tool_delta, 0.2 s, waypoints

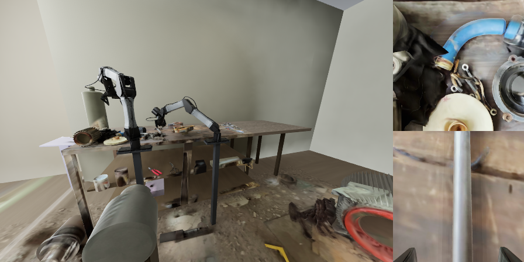R -391 235 1176, -35 71 62, 87 -1 50, 51. L -665 -3 953, -15 87 47, 96 1 28, 98. Camera 676, 0 23 97, 100 0 0

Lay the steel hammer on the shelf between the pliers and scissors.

R498500504500500500499 L500500500500500500500
